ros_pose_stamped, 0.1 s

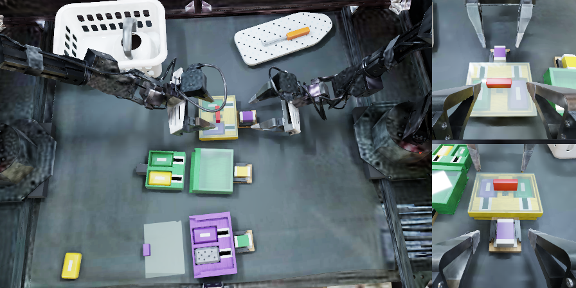R 86 -124 40, 1 85 -53, 100 -1 0, 61. L 82 -15 67, -3 -76 -64, -100 2 1, 61. Camera -279 -7 831, 34 -2 -94, -6 -100 0
right_pose: {position: {x: 0.0863, y: -0.1239, z: 0.0396}, orientation: {x: -0.620, y: -0.616, z: -0.345, w: 0.342}}
right_gripper: {position: 0.0611}
left_pose: {position: {x: 0.0822, y: -0.0149, z: 0.0666}, orientation: {x: 0.635, y: -0.647, z: 0.291, w: 0.305}}
left_gripper: {position: 0.0609}

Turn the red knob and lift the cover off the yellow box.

right_pose: {position: {x: 0.0879, y: -0.1233, z: 0.0396}, orientation: {x: -0.620, y: -0.615, z: -0.347, w: 0.342}}
right_gripper: {position: 0.0620}
left_pose: {position: {x: 0.0883, y: -0.0191, z: 0.0715}, orientation: {x: 0.635, y: -0.644, z: 0.298, w: 0.305}}
left_gripper: {position: 0.0617}
